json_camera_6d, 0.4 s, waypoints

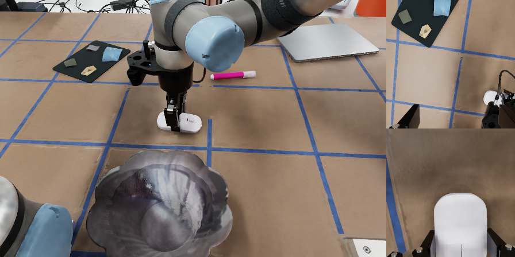R -37 -20 654, 0 68 73, 16 -72 67, 59. L -211 -322 511, -2 70 71, 100 -5 7, 88. Camera 481, -1 -68 -73
{"right": {"position": [-0.037, -0.020, 0.654], "rotation": [-0.987, -0.113, 0.111, 0.158, -0.721, 0.674], "gripper": 0.059}, "left": {"position": [-0.211, -0.322, 0.511], "rotation": [-0.083, -0.712, 0.698, 0.996, -0.047, 0.070], "gripper": 0.088}}

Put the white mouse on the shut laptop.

{"right": {"position": [-0.038, -0.028, 0.627], "rotation": [-0.985, -0.119, 0.121, 0.170, -0.721, 0.672], "gripper": 0.018}, "left": {"position": [-0.211, -0.322, 0.511], "rotation": [-0.083, -0.712, 0.698, 0.996, -0.047, 0.070], "gripper": 0.088}}
